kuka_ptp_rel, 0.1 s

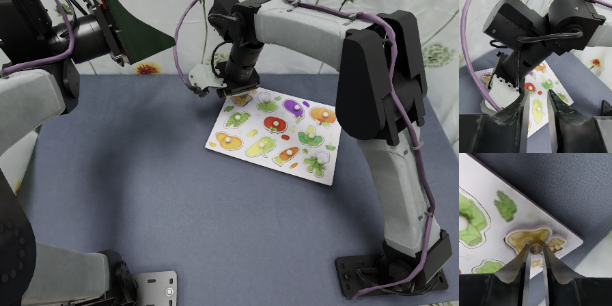R joints 31 137 117 -59 -6 -80, 442 -7 26, 11 18 -98, 92 35 16, 13. L joints 10 87 50 35 72 -31, 370 144 251, 46 -89 -1, -74 -40 54, 18. Camera -25 77 565, 48 -7 -88, -8 -100 4

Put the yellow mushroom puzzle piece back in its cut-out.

R: PTP_REL {A1 -0.55, A2 0.04, A3 0.15, A4 -0.52, A5 -0.07, A6 -0.48}
R: GRIP(0.0)
L: GRIP(18.7)
